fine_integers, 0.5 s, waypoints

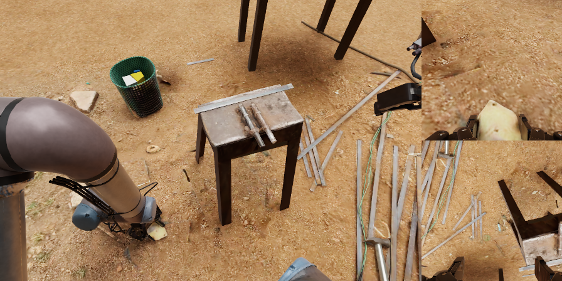R 376 -327 623, 48 0 -88, 2 100 1, 88. L 354 221 11, -36 -51 -78, -85 53 4, 56. Camera 78 34 961, 58 -3 -81, -5 -100 0
37632,-32716,62253,353,26368,117,8760,35428,22145,1097,12345,-21791,3783,5644

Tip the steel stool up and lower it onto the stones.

37632,-32715,62254,352,26368,117,8760,35808,21778,2821,12333,-21846,3770,1634
